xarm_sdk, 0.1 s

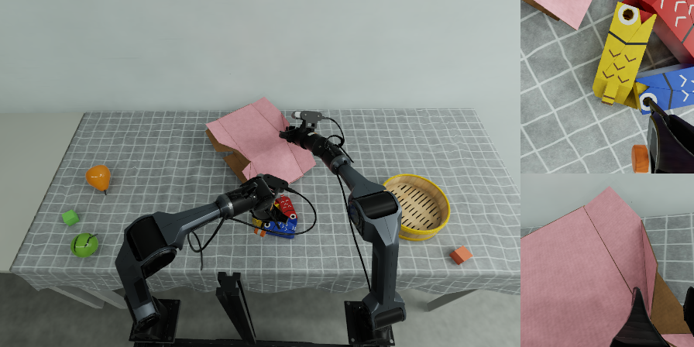R 575 -95 147, 80 34 -50, 19 -93 -32, 31. L 260 -7 108, 18 -6 -98, -42 -91 -3, 5. Camera -154 -21 939, 57 3 -82, 2 -100 -2
right.set_servo_cartesian([574.9, -95.4, 147.2, -147.1, -53.7, -16.0])
right.set_gripper_position(262)
left.set_servo_cartesian([259.5, -7.0, 107.6, -178.5, -10.5, -25.4])
left.set_gripper_position(42)

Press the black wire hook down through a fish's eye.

right.set_servo_cartesian([574.9, -95.4, 147.4, -147.2, -53.7, -15.9])
right.set_gripper_position(265)
left.set_servo_cartesian([256.7, -5.6, 106.3, -178.5, -9.5, -25.5])
left.set_gripper_position(0)
